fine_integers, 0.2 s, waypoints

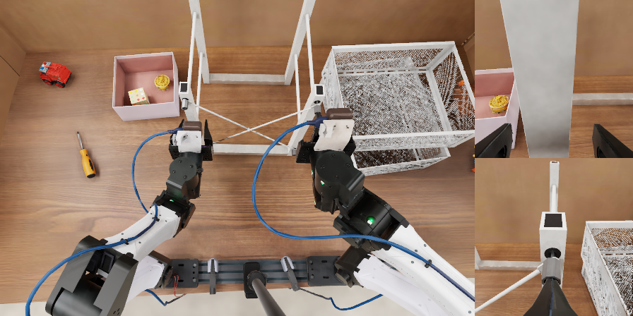R 299 -130 335, 98 -4 -22, -4 -100 1, 0. L 361 146 194, 99 -4 -11, -5 -100 -1, 56. Camera 19 47 893, 33 -1 -94, -2 -100 0
29875,-12993,33482,24219,-419,19446,0,36124,14646,19351,23224,-666,20818,5567

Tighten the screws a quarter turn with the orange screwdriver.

29862,-12994,33481,24223,-409,19444,0,36165,14650,19096,23158,-559,20773,5654
